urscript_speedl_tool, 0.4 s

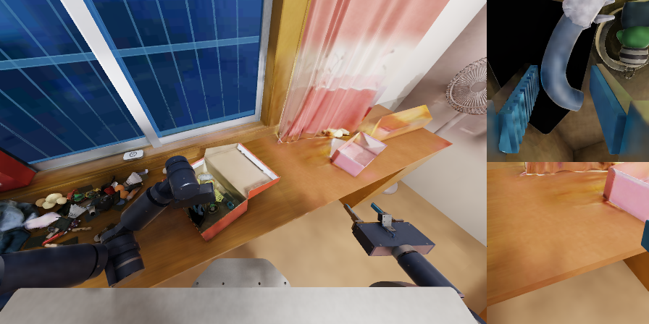R 423 523 229, -1 38 93, 100 -3 2, 91. L -185 651 274, 0 100 0, 98 0 22, 31. Base. Camera 716, 1 77 64, 100 -1 0

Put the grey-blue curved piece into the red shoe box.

speedl(in_tool([0.000, 0.000, 0.000, 0.00, 0.00, 0.00]), a=5) # right
rq_move(2) # right
speedl(in_tool([0.001, -0.001, -0.033, 0.01, 0.00, 0.01]), a=5) # left
rq_move(152) # left
set_base([0.000, 0.000, 0.000])
